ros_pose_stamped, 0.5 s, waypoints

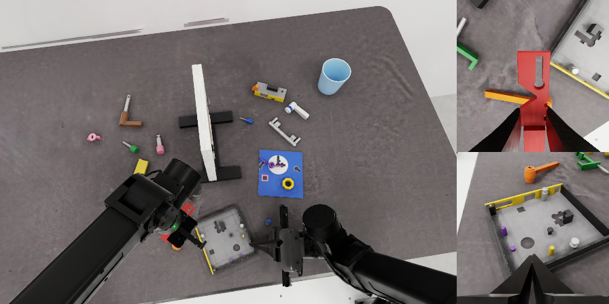R 179 -66 26, 14 86 -49, 99 -16 -1, 0. L 240 105 98, -1 1 -100, -70 -72 0, 24. Camera 149 -6 747, 35 -4 -94, -14 -99 -1
right_pose: {position: {x: 0.1792, y: -0.0662, z: 0.0263}, orientation: {x: -0.660, y: -0.556, z: -0.382, w: 0.329}}
right_gripper: {position: 0.0000}
left_pose: {position: {x: 0.2405, y: 0.1050, z: 0.0979}, orientation: {x: -0.927, y: 0.376, z: 0.005, w: 0.003}}
left_gripper: {position: 0.0236}

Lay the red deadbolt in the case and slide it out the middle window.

right_pose: {position: {x: 0.1762, y: -0.0733, z: 0.0141}, orientation: {x: -0.683, y: -0.552, z: -0.360, w: 0.315}}
left_pose: {position: {x: 0.2063, y: 0.0178, z: 0.0474}, orientation: {x: -0.799, y: 0.601, z: 0.005, w: 0.001}}
left_gripper: {position: 0.0000}
